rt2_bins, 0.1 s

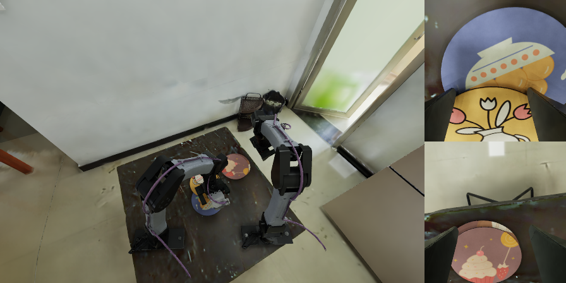R 366 -262 107, 12 -42 -90, -95 -31 1, 85. L 182 2 21, -36 -14 -92, -38 92 1, 85. Camera -117 13 827, 62 -3 -79, -4 -100 1

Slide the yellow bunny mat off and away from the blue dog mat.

0 128 128 128 128 128 128 3 131 129 129 127 127 131 4
